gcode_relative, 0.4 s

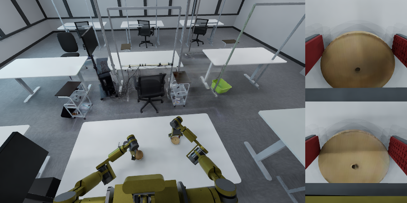R 574 -312 17, 0 -1 -100, 1 -100 1, 83. L 426 114 16, 0 -1 -100, 98 -21 0, 81. Camera -55 -27 1261, 70 -5 -72, -7 -100 0

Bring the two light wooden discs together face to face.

T1 G91 G1 X-34.1 Y54.7 Z22.3 A0.2 B0.0 C0.0 S79.4
T2 G91 G1 X-20.4 Y-81.8 Z12.4 A-6.4 B1.0 C-0.2 S75.6
